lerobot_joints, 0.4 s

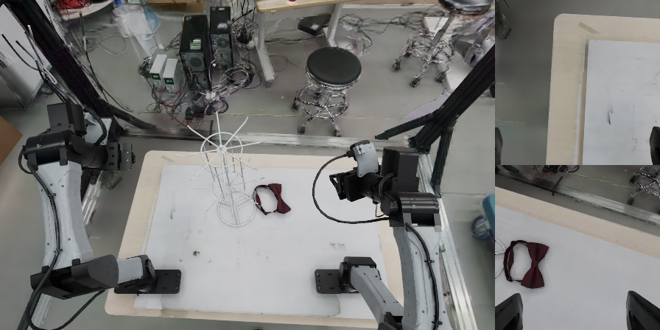R joints -1 51 68 -64 -18 -13, 230 -262 289, 65 29 -70, 35 -93 -7, 71. L joints 13 77 97 -84 5 11, 272 358 309, 45 1 -89, 1 -100 0, 98. Camera -121 -15 962, 49 1 -87, 0 -100 -2
{"right_j1.pos": -1.1, "right_j2.pos": 50.9, "right_j3.pos": 67.8, "right_j4.pos": -64.2, "right_j5.pos": -18.0, "right_j6.pos": -12.8, "right_grip.pos": 72, "left_j1.pos": 13.5, "left_j2.pos": 76.9, "left_j3.pos": 97.4, "left_j4.pos": -84.3, "left_j5.pos": 5.5, "left_j6.pos": 11.3, "left_grip.pos": 100}

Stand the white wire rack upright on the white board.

{"right_j1.pos": 9.6, "right_j2.pos": 40.4, "right_j3.pos": 57.1, "right_j4.pos": -54.4, "right_j5.pos": -20.6, "right_j6.pos": -8.7, "right_grip.pos": 64, "left_j1.pos": 13.5, "left_j2.pos": 76.9, "left_j3.pos": 97.4, "left_j4.pos": -84.3, "left_j5.pos": 5.5, "left_j6.pos": 11.3, "left_grip.pos": 100}
